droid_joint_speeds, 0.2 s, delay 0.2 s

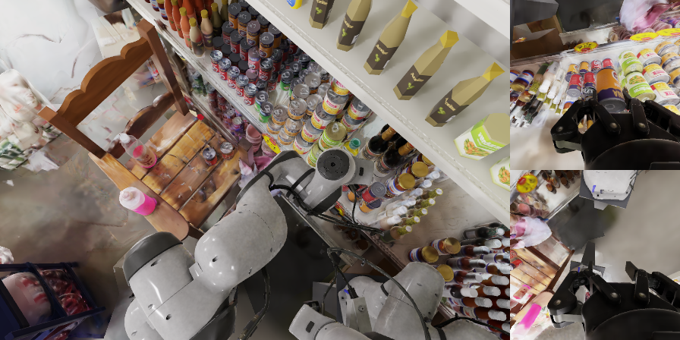R joints 60 -72 31 -158 32 92 -32, -69 -22 456, -2 9 -100, -98 -21 0, 72. L joints -41 -9 -6 -140 -7 156 10, 385 -133 395, 26 -32 -91, 79 61 1, 56. Camera 72 133 1335, 30 2 -95, 8 -100 0

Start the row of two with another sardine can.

[0.00, 0.00, 0.00, 0.00, 0.00, 0.00, 0.00, 0.20, -0.05, 0.24, -0.10, 0.30, 0.01, -0.07, 0.03, 0.82]
